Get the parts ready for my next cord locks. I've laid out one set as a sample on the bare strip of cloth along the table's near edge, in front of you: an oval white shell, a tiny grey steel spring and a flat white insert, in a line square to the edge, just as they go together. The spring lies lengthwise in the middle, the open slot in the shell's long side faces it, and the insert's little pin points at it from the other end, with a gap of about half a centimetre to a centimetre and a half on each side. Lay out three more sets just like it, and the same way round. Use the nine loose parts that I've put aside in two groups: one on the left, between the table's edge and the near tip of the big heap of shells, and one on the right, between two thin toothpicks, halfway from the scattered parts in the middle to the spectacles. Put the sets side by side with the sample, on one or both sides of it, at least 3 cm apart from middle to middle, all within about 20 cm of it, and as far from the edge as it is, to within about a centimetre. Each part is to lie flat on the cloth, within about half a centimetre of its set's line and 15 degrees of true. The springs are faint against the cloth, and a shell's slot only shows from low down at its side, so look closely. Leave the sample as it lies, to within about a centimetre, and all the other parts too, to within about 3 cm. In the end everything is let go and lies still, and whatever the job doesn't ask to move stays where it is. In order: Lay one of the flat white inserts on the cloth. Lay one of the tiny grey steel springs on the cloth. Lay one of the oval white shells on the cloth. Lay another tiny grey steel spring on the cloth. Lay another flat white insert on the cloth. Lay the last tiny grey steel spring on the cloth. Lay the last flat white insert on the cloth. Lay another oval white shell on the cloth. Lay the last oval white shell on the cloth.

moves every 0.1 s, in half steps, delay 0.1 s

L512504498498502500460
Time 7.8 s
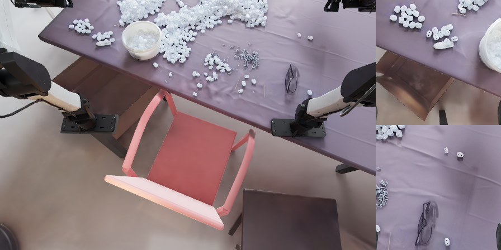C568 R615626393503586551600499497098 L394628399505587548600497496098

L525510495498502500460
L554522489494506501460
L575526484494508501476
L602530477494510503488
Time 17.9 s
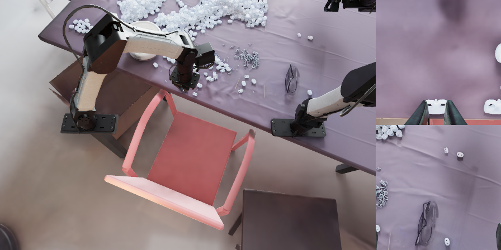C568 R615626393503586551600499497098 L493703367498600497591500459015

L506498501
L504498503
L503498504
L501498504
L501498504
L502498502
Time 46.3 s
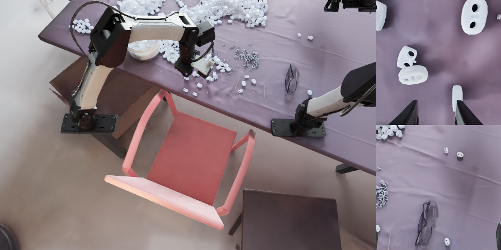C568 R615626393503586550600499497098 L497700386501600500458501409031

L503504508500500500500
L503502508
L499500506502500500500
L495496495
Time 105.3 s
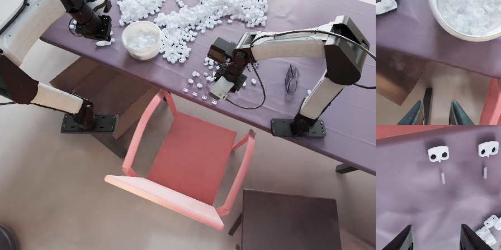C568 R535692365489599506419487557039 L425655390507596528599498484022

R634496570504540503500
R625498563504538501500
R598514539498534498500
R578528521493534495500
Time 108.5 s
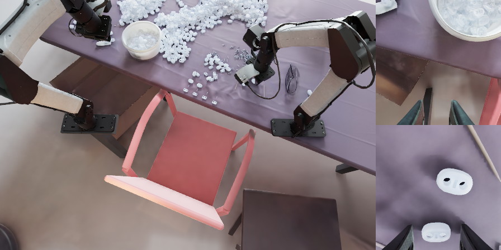C568 R566702378500600499450500587039 L425655390507596528599498484022

hold
hold
R498500502500498500475
R500500502500498500475
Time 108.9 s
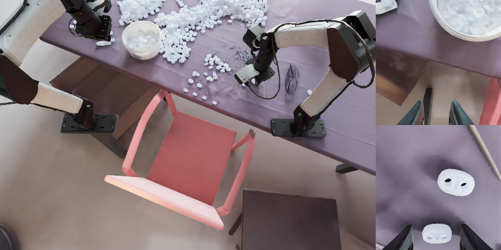C568 R566702378500600499450501587033 L425655390507596528599498484022

R500500502500498500488
R500500502500498500494
R500500502500500500494
R500500500500500500494
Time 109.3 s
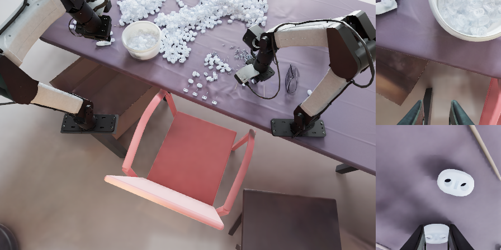C568 R566702378500600499449501586020 L425655390507596528599498484022

R495482507509500507504
R490462515517500510500
R485446518522502515500
R481434522528504520500
R468442512518524517500
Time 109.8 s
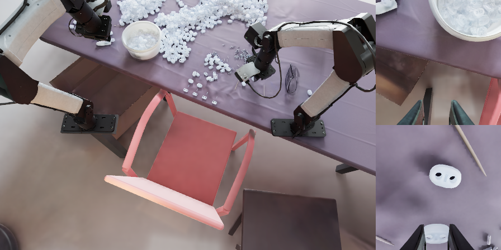C568 R565698380496600505449494586020 L425655390507596528599498484022

R458454498506544513500
R433468491498582516500
R413476490495612520500
R397488482489640519500
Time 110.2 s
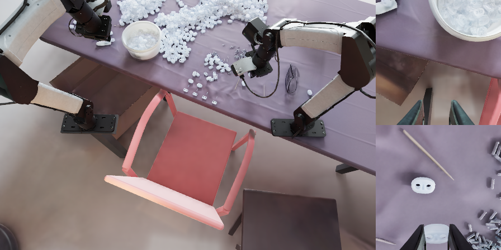C568 R559693379492599509469489594020 L425655390507596528599498484022

R390492477483658518500
R382490476483670518500
R378488478483678518500
R376488475484686516500
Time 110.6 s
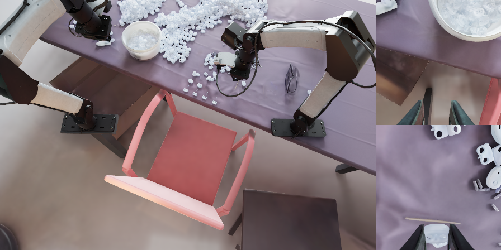C568 R543693376493599507533496594020 L425655390507596528599498484022

R374490475482692516500
R382496476482698514500
R390502477482702512500
R414516478485692506500
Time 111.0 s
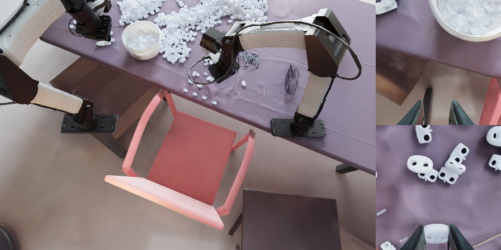C568 R527693373494600506588502547020 L425655390507596528599498484022

R434530479486680500500
R462534483488646496500
R482534485491612495500
R491520491496570497500
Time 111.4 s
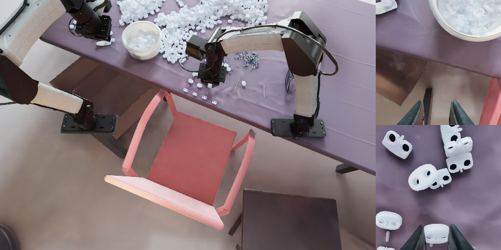C568 R520699370501600501597500474020 L425655390507596528599498484022

R489510494498540500500
R486500496500520502500
R486498496502512502500
R488498496502506502500
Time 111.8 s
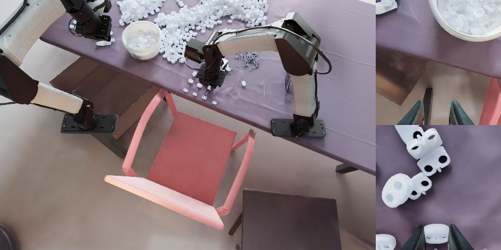C568 R520702369503600499589497455020 L425655390507596528599498484022

R489498494
R489496494
R489498494
R490498497
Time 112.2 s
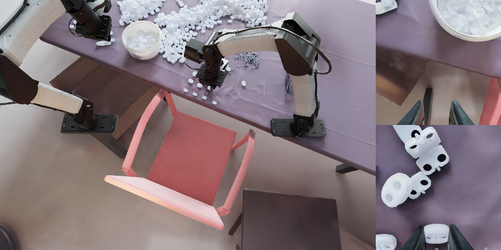C568 R519702369503600499588497453020 L425655390507596528599498484022

R492498499
R496498501
hold
hold
